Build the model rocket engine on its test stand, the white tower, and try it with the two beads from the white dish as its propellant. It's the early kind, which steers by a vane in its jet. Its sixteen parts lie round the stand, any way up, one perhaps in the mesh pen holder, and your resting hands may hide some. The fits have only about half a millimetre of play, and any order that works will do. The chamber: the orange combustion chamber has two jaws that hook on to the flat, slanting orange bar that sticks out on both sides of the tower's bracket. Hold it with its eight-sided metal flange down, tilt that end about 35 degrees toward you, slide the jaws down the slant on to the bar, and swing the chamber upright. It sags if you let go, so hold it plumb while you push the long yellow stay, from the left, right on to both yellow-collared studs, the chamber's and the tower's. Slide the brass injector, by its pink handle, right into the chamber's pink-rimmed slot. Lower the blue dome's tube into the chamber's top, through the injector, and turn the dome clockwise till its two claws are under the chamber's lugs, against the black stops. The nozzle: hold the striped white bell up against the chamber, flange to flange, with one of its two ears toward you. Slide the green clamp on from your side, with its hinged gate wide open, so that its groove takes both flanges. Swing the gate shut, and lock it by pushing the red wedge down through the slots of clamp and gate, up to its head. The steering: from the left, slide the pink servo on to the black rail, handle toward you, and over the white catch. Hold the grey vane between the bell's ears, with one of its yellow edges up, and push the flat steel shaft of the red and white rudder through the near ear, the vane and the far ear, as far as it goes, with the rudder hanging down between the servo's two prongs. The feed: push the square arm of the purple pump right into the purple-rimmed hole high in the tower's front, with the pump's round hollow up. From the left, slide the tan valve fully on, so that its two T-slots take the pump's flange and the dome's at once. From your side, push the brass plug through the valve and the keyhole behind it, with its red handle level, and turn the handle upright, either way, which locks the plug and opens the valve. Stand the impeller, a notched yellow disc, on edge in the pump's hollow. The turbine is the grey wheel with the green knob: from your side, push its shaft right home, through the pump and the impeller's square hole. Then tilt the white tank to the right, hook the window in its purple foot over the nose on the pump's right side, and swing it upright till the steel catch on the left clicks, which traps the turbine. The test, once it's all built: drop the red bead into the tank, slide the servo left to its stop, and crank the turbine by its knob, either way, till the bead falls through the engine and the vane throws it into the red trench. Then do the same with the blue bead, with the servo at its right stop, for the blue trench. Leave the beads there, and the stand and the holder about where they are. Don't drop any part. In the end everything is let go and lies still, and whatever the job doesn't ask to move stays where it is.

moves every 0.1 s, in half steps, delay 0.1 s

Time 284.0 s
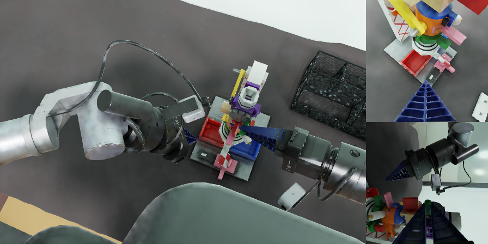C571 R524662298410521538481402508010e588644201 L506700303563577509533484407000e402636275

L500498506
hold
hold
R496504501
R492510502
R488510503
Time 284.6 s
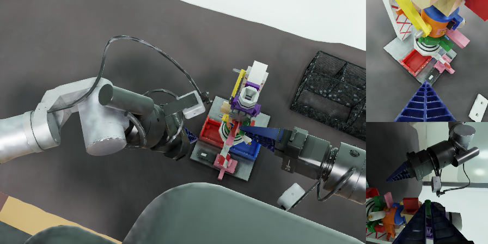C571 R524663298410521538480402508010e588644202 L506699304563577509534484407000e402636275

R487508505
R487504505
R485500506
R485496506
R485494506
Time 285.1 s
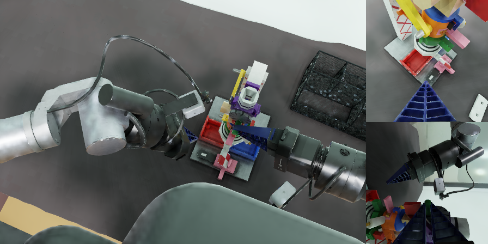C571 R521665299410521538480402509010e586645203 L506699304563577509534484407000e402636275

R485490506
R487486505
R491484504
R493482504
R497482503
